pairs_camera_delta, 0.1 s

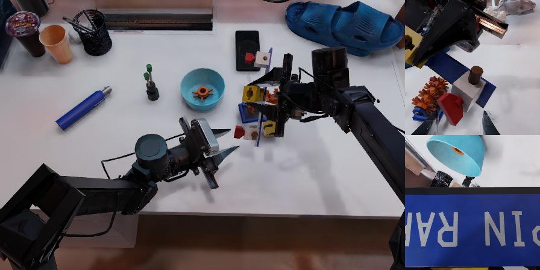R 107 -88 791, -76 -9 64, -13 99 -1, 34. L 58 10 791, 90 -34 27, 42 86 -30, 34. Camera 843, -3 -46 -89

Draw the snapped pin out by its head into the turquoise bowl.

R: position x=+1 y=+0 z=+23 rotation rx=-1.7 ry=+2.9 rz=+3.5 grip=-11 | L: position x=-1 y=+4 z=+8 rotation rx=+3.1 ry=-2.3 rz=-1.3 grip=+2
